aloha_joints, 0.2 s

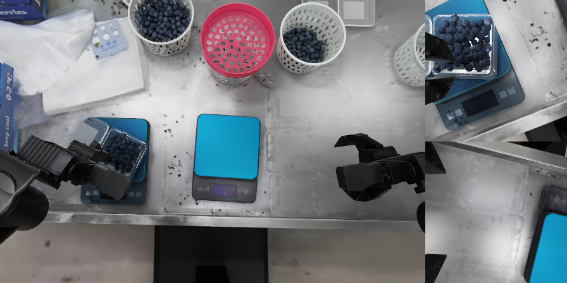R joints 4 -64 18 -117 21 17 72, 321 -311 129, 2 18 -98, 98 19 6, 103. L joints -19 67 -49 -119 -30 21 -72, 318 295 110, 0 -1 -100, -91 42 -1, 22. Camera 297 23 878, 11 -1 -99, 2 -100 2
[-0.327, 1.176, -0.851, -2.084, -0.526, 0.373, -1.261, 0.21, 0.070, -1.109, 0.319, -2.038, 0.368, 0.304, 1.250, 1.00]

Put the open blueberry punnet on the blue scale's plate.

[-0.318, 1.200, -0.849, -2.092, -0.522, 0.356, -1.252, 0.21, 0.078, -1.122, 0.307, -2.035, 0.358, 0.293, 1.247, 1.00]
